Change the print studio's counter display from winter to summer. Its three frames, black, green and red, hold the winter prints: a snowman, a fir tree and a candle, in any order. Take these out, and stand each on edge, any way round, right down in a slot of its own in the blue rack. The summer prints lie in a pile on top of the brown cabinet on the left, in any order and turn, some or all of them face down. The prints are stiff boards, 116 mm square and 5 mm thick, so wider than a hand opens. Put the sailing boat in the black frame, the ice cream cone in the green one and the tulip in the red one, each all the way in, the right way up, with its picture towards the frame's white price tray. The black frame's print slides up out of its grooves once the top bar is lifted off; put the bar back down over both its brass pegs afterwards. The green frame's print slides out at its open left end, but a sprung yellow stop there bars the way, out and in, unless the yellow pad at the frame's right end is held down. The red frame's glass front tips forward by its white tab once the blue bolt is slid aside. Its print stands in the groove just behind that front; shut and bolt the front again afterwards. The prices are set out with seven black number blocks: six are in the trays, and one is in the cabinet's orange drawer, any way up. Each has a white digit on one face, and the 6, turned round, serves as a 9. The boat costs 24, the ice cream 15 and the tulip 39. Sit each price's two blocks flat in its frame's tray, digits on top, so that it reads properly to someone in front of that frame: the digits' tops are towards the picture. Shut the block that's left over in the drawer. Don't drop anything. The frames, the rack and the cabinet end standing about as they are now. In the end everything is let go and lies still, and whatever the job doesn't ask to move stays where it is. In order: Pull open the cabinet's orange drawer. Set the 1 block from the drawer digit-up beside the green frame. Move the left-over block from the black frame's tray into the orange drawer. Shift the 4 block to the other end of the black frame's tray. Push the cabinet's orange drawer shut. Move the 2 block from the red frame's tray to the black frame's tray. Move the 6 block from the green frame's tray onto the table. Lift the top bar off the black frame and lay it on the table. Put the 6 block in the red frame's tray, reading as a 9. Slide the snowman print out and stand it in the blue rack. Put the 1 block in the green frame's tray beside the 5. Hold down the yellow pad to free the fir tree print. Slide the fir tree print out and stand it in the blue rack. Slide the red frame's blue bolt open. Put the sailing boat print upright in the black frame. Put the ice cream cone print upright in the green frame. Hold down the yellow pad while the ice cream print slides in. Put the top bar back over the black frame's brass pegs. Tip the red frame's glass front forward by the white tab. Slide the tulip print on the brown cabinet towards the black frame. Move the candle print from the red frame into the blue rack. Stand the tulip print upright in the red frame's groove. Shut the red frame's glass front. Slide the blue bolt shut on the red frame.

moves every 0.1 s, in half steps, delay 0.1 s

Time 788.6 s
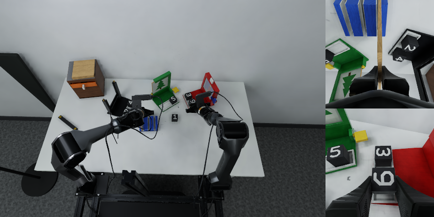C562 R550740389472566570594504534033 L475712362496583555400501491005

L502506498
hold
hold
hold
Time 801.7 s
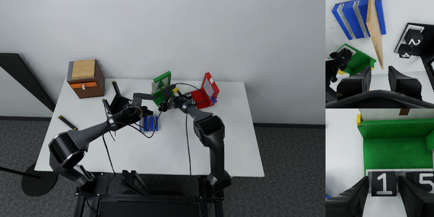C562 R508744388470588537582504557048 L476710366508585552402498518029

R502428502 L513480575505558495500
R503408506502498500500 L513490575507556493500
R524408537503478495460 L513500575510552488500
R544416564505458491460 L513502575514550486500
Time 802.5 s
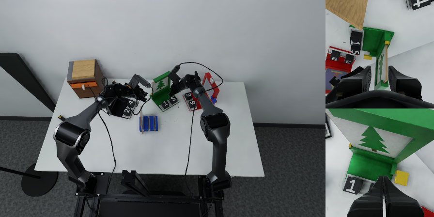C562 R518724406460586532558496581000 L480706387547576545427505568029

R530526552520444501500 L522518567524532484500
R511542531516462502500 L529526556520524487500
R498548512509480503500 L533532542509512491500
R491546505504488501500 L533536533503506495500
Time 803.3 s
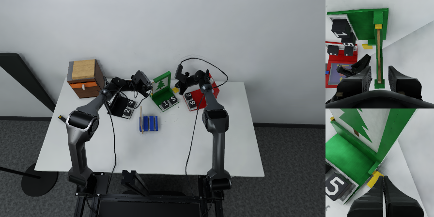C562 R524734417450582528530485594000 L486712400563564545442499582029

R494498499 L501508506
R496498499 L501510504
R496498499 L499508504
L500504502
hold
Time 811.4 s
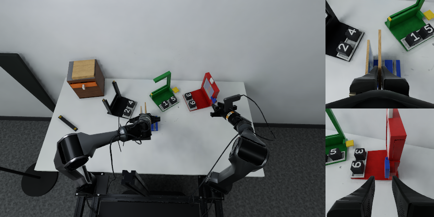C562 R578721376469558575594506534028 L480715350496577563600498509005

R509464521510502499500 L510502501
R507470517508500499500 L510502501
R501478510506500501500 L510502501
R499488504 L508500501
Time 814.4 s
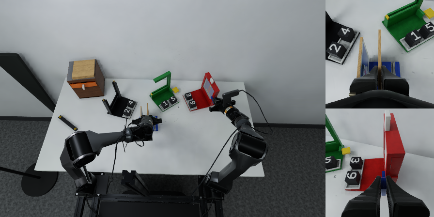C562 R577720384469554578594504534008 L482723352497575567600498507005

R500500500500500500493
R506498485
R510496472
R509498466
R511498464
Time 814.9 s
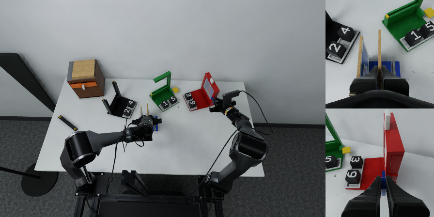C562 R578720382469554578594504535008 L482723352497575567600497507005

R507500479
R503502491
R501500496
R501500496
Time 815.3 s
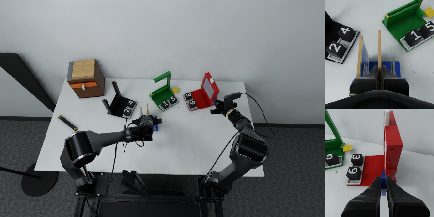C562 R578720380469554578594504535008 L482723352497575567600497507005

R501500496
R501500496
R501500496
R501500496
R501500496
R499500496
R499500496500500500521
R499500496500502500521
R500500498500500500515
R496496503
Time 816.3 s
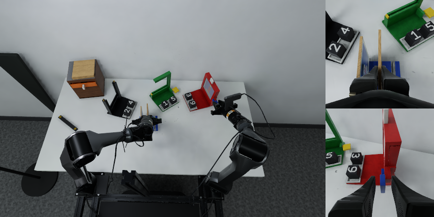C562 R579721379469555578594504534027 L482723352497575567600497507005

R496494503
R496494503
R496494503
R501488490
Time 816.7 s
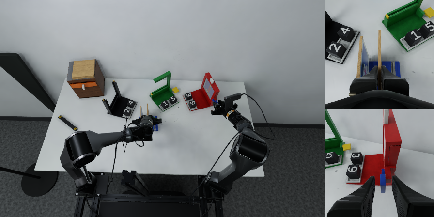C562 R579720379469555578594504534027 L482723352497575567600497507005

R507482477
R509480468
R509486464
R502496475
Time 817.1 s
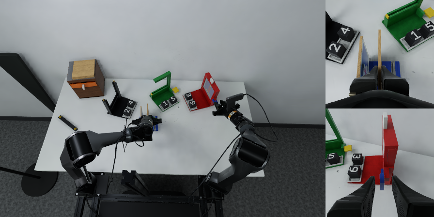C562 R580716375470554579594502534027 L482723352497575567600497507005

R500502486
R499504492
R499504494
R499504496
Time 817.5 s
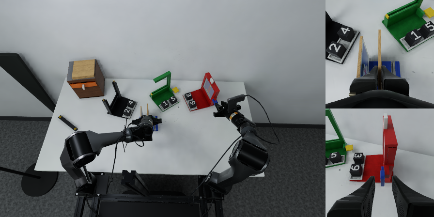C562 R580715374469554579594503535027 L482723352497575567600497507005

R499506496
R499504496
R499504496
hold
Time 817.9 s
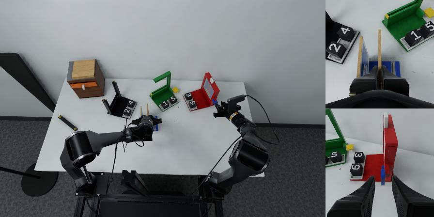C562 R580716374469554578594503535027 L482723352497575567600497507005

hold
hold
L500500500500500500516
L500500500500500500516
L500498500500500500511
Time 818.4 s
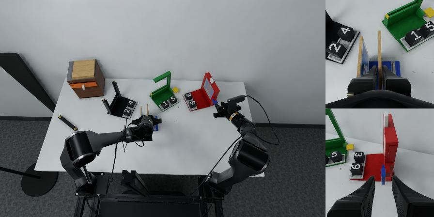C562 R580716374469554578594504535027 L482723352497575567600498507019

L502498500
hold
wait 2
L502482484
L502464469
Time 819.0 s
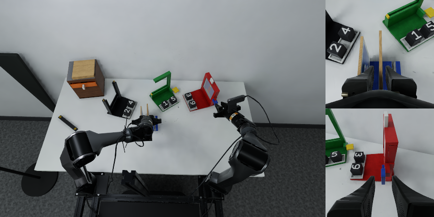C562 R580716374469554578594504535027 L481723352496574567600499507020

L497448464499494494500
L493438465498490488500
L466432491496468476520
L444432514495448464520
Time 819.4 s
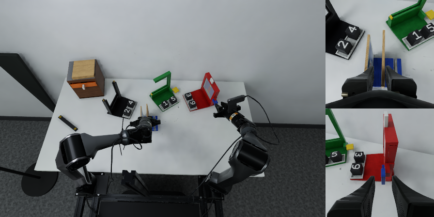C562 R580716374469554578594504535027 L480717348494575566599497512025

L423436538495432454510
L411442552497422450500
L408448560500420447500
L408452564502420447500
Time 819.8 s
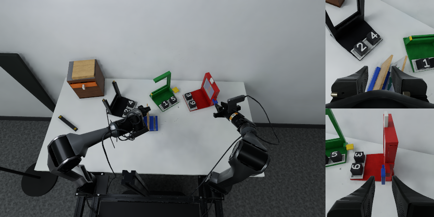C562 R580716374469554578594504535027 L468708354487578561585477548040

L409452566506420447500
L409452568508420446500
L409452568510420446500
L409454570512420446500
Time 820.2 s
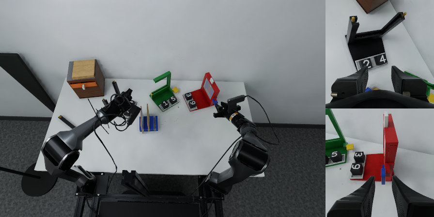C562 R580716374469554578594504535027 L452702366480581555546458578040

L410456572514422445500
L410462574516422445500
L410466574518424445500
L410464576520424442500
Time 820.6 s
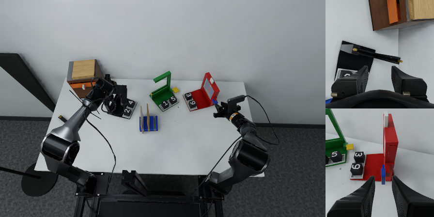C562 R580716374469554578594504535027 L433695381477583550487446583040

L411462578522426442500
L411460580526428442500
L411462578528430441500
L409462578529430439500
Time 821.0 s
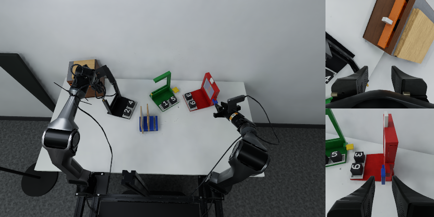C562 R580716374469554578594504535027 L416690394480584550439450561040

L409460580531432437500
L409460582533432436500
L411464580533436436500
L411466578535438434500
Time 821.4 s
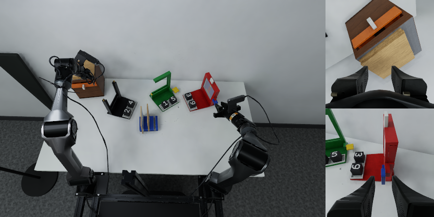C562 R580716374469554578594504535027 L399686407487583555408469523040

L416476573535442436500
L422482570535446438500
L444500557529460453500
L462512544523474466500
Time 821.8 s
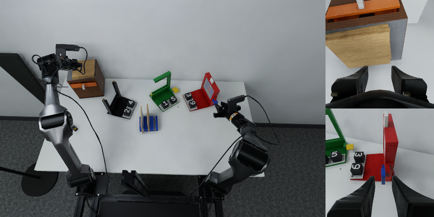C562 R580716374469554578594504535027 L385686416493578562400496493040

L484522529517486481500
L495532519513494490500
L498520512509496495500
L499498510508498499500
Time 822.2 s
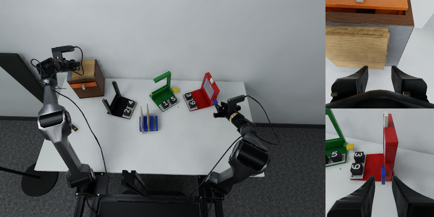C562 R580716374469554578594504535027 L382692419496576565402508484040

L499484510508500501500
L499482510508500501500
L499482510508500501500
L499482508508498501500
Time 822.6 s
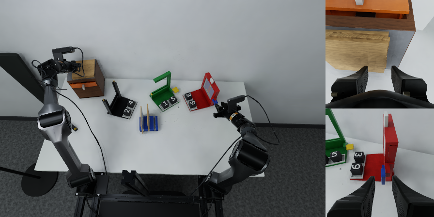C562 R580716374469554578594504535027 L382693419496576565402509484040

L499484508508498501500
L499488506
L502492502
L502494500
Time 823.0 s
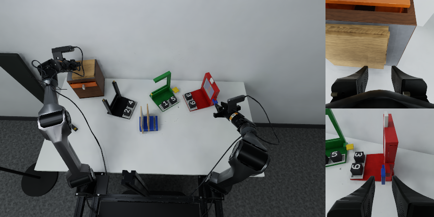C562 R580716374469554578594504535027 L381692420495573568402509483040

L502496498
L502496498
L502496498
hold
hold
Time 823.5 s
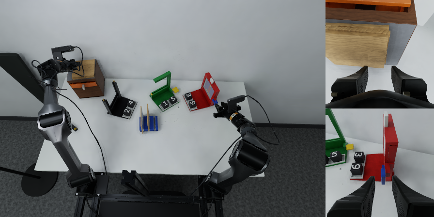C562 R580716374469554578594504535027 L381692420495573568402509483040

hold
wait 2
L502512500
L500524500
L500532502
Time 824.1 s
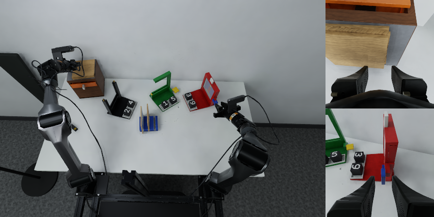C562 R580716374469554578594504535027 L381693420495574568402509483040

L501532504
L503520504
L503510504
L503504504
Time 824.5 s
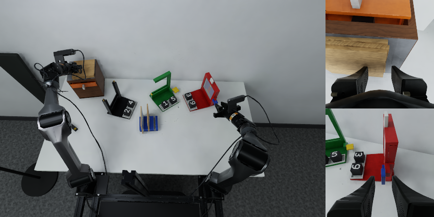C562 R580716374469554578594504535028 L381697420495573568402509483040

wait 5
L512502502
L523502505
L531502503
L537500503
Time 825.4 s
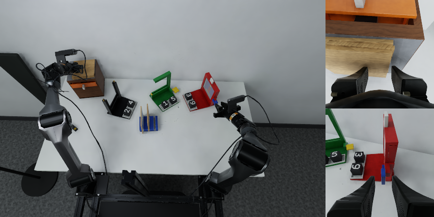C562 R580716374469554578594504535028 L383697421496573568402509484040

L535500503
L535502503
L535502503
L535500501
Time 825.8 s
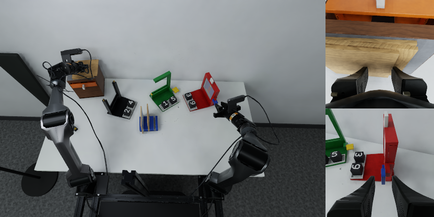C562 R580716374469554578594504535028 L390697422496573568402509484040

L528494500498500498500
L524486500
L516464496500496498500
L509442491500494498500
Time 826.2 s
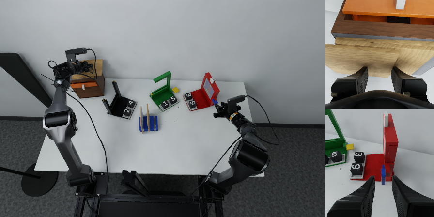C562 R580716374469554578594504535028 L395697422497573568402510485040

L512440472510474488484
L521446454519458477484
L532464441531446461492
L535480436539442452500
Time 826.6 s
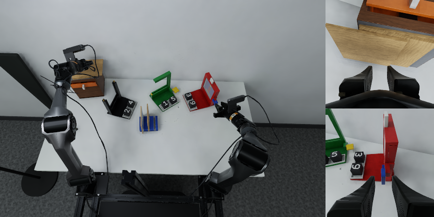C562 R580716374469554578594504535028 L399687415491568572408522468025

L536494440546450441500
L534500444551460434500
L535508452552472428500
L534514458551480424500
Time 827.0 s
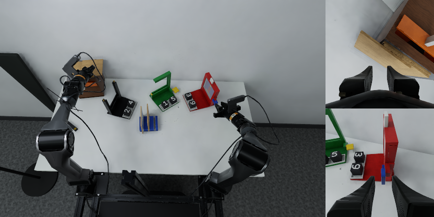C562 R580716374469554578594504535028 L404689404490552585434560456025

L535522466547490422500
L540528470546498418500
L541528478541508419500
L534528485535512422500
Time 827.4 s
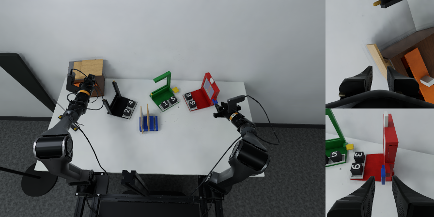C562 R580716374469554578594504535028 L409694397504529596471592473025

L527528506527514437500
L523526521519514453500
L515516536514508474500
L509508545512504488500
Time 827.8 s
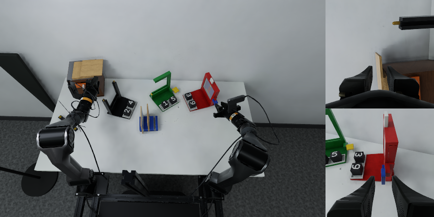C562 R580716374469554578594504535028 L413699399516513598499599487025

L505502536508502497500
L501500520
L501502510
L501504506
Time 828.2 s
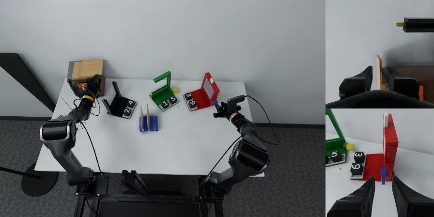C562 R580716374469554578594504535028 L413699403516509598501600490025

L499504506
L499504506
L499502506
hold
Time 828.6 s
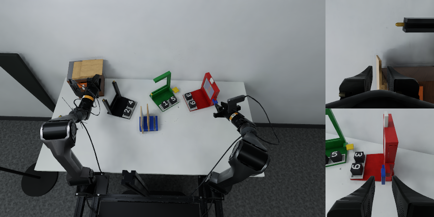C562 R580716374469554578594504535028 L413699403516509598501600490025

hold
hold
hold
L505500509502502500500
L507500519506504501500
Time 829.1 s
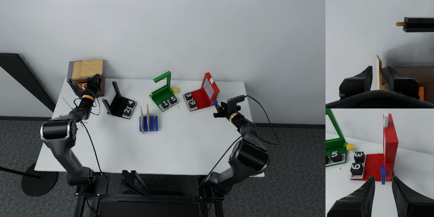C562 R580716374469554578594504535028 L413699404516509598501600491025

L508500527508504499500
L509498531508504497500
L510496529508506497500
L508496527508504497500
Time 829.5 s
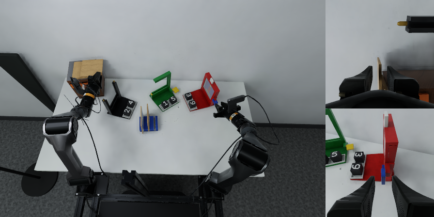C562 R580716374469554578594504535028 L414700408518505598501600494025

L505496518506502499500
L501498508
hold
hold
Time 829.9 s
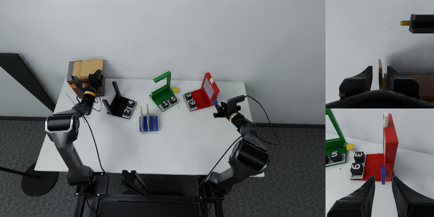C562 R580716374469554578594504535028 L414699411519503598502600497025

hold
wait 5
L502500500500500500476
L502500500500500500476
L500500500500500500490
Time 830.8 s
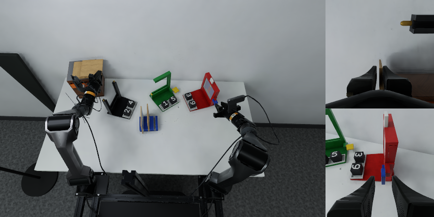C562 R580716374469554578594504535028 L414699411519502598502600497008

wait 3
L500482500
L500464500
L509450491503504518496
L515440480505508534496
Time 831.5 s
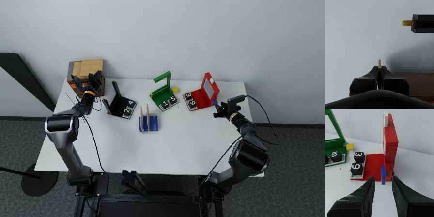C562 R580716374469554578594504535028 L415697411519503598500600497005

L528444470511514559496
L533454461513516577496
L534466457515516589496
L534476455518518590496
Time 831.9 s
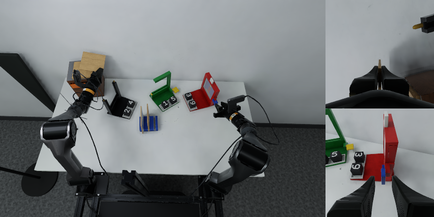C562 R580716374469554578594504535028 L421688407528504596469595505005

L532482455520518590496
L534484455523520590496
L534484455525520589496
L534486455527520587496
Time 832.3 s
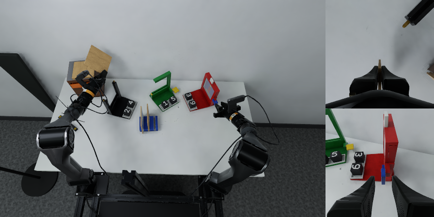C562 R580716374469554578594504535028 L429684401537508592429567523005

L534486455529520587496
L532488455531520584496
L534488455533520584496
L536488454535522584496
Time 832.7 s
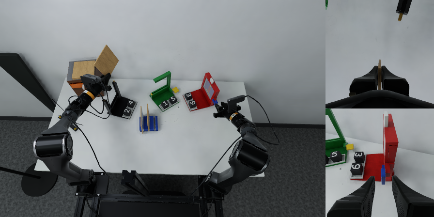C562 R580716374469554578594504535028 L436681393546512588412521543005

L536488454534522582496
L537488452536524580496
L537490452538524579496
L536490454540524579496
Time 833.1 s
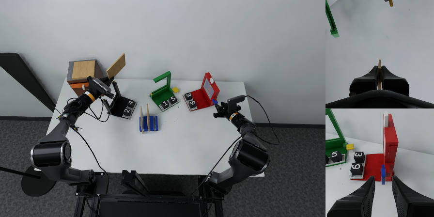C562 R580716374469554578594504535028 L443678386552516584422469555005

L536490454540524577496
L534490455541524575496
L534490455543526574496
L532488457545526574496
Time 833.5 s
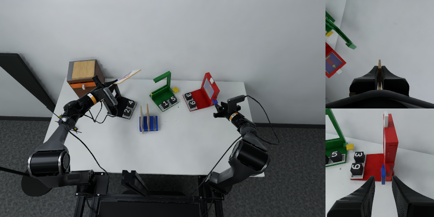C562 R580716374469554578594504535028 L451678378559521578455428553005

L532486459547526572496
L530482459549526570496
L527480464548526566496
L525480466547524560496
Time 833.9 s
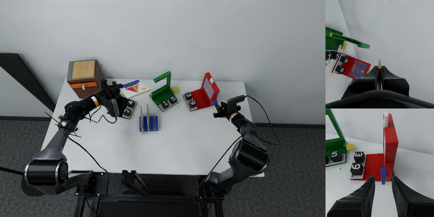C562 R580716374469554578594504535028 L458677369564527572505405531005

L517482475537518545496
L510484484527512534496
L501486494517504518496
L496488501509498507496
